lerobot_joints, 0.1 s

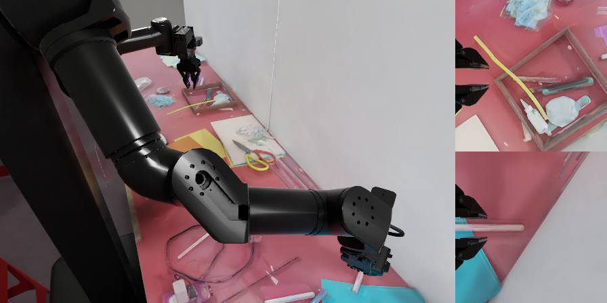R joints -18 -40 19 -57 4 30 45, 484 -482 56, 37 14 -92, 56 -83 10, 26. L joints 9 37 13 -93 124 44 89, 339 434 137, 4 6 -100, 81 -59 0, 21. Camera 55 -726 709, 28 73 -62, 93 -37 -1
{"right_j1.pos": -18.4, "right_j2.pos": -39.6, "right_j3.pos": 18.9, "right_j4.pos": -57.4, "right_j5.pos": 4.0, "right_j6.pos": 30.5, "right_j7.pos": 45.4, "right_grip.pos": 24, "left_j1.pos": 8.5, "left_j2.pos": 36.8, "left_j3.pos": 12.6, "left_j4.pos": -93.4, "left_j5.pos": 123.6, "left_j6.pos": 44.0, "left_j7.pos": 89.3, "left_grip.pos": 20}

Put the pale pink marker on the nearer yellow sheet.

{"right_j1.pos": -18.8, "right_j2.pos": -39.3, "right_j3.pos": 19.1, "right_j4.pos": -56.8, "right_j5.pos": 4.2, "right_j6.pos": 30.1, "right_j7.pos": 45.2, "right_grip.pos": 24, "left_j1.pos": 8.5, "left_j2.pos": 36.8, "left_j3.pos": 12.6, "left_j4.pos": -93.4, "left_j5.pos": 123.6, "left_j6.pos": 44.0, "left_j7.pos": 89.3, "left_grip.pos": 19}
